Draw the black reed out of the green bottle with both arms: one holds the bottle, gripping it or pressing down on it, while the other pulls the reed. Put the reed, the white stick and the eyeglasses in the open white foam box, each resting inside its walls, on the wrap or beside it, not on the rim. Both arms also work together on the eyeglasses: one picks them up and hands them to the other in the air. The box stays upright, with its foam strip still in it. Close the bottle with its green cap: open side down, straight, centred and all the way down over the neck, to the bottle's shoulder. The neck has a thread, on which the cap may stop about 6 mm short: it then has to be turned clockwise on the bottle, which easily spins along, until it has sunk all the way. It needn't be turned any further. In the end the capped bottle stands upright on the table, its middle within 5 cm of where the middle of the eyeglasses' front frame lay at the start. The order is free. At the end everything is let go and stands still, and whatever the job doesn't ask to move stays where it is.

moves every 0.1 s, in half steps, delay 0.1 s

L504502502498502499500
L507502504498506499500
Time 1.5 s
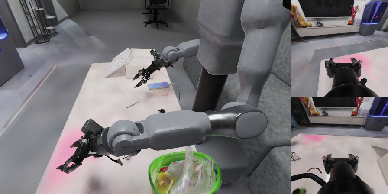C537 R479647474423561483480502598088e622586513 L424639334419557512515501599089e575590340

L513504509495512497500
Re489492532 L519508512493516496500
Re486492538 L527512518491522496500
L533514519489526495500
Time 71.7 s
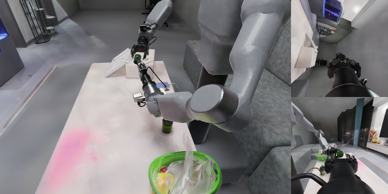C537 R488594455485516402401501516057e553520567 L488595456465467588494407463034e551568325

R497502487
R500500491500500500460
R501500498500500500460e506508501
R500500500500500500460
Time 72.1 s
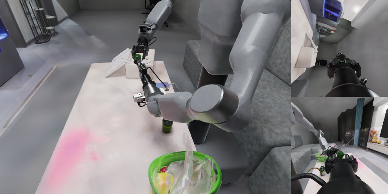C537 R488595453485516402401501516040e552520567 L488595456465467588494407463034e551568325

R500500500500500500467
R501500503500500500467
R501500503500500500467
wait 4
L500500500500500500533
L500500500500500500533
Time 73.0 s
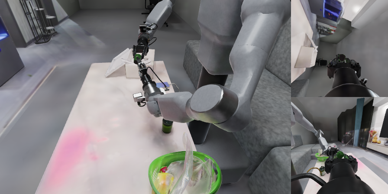C537 R488594453485516402401501516034e552521567 L488595456465467588494407463035e551568325

L500500500500500500528
L500500500500500500510
hold
hold
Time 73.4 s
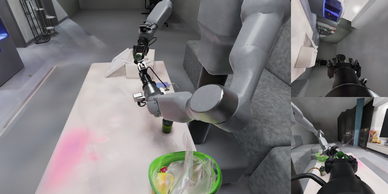C537 R488595453485516402401501516034e553521567 L488595456465467588494407463065e551568325

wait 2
L508502493
L515506487
L527510477497500501500
L534510472495500502500
L539512461490500506500
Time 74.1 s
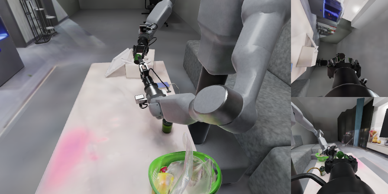C537 R488595453485516402401501516034e553521567 L491596453465468588495407464065e554567322

L544510457487502509500
R502502496502498501490 L542512451480502513506
R504504493504496502490 L541510449477500515506
R509508487505494503490 L535504451473500518506e544450452
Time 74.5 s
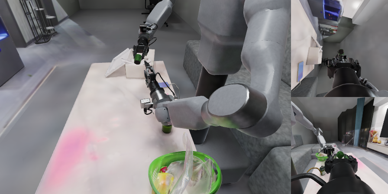C537 R488595453485516402401501515034e552521567 L498599445468475591501404474067e559561315

R513510482509492504490e500512500 L533502456470502521500e544446455
R519514476513488506490e498512499 L525498454471500523500
R520516474514486507490 L524498456469500523500
R527522469516482508490 L526500457469502523500
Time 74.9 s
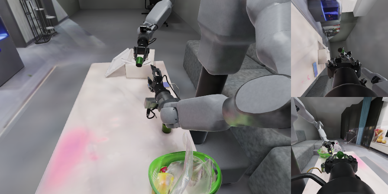C537 R491598449492524403400496508034e551522567 L505601433470493595518402498072e568549305

R527520464518480509490 L528498456469502523500
R527522462520480510490 L527500455469500523506
R527520462519480512490 L527498458469500523506
R527520462517480511490 L527500458469502523506
